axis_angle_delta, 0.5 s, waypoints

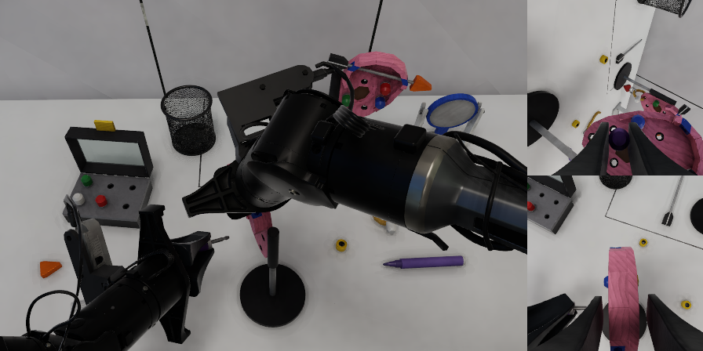R 313 18 205, 48 19 -86, 39 -92 1, 35. L 276 85 135, 78 -41 -47, 55 10 83, 15. Camera 2 0 623, 62 0 -78, -1 -100 -1

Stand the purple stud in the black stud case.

right position: -4.8 -3.3 3.1; rotation: 0.66 -0.50 0.57 1.4; gripper: 3.6
left position: 1.2 3.1 -0.8; rotation: 0.88 -0.23 -0.42 18.9; gripper: 0.0
